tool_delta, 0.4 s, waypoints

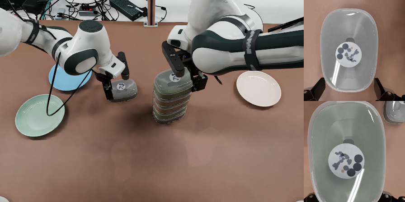R 141 606 442, 0 100 0, -36 0 93, 83. L -180 768 506, 0 100 -1, 24 -1 -97, 88. Camera 802, 1 86 51, 100 -1 0

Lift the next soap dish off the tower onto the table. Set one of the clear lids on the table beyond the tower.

R499495481500500500492 L500500500500500500483
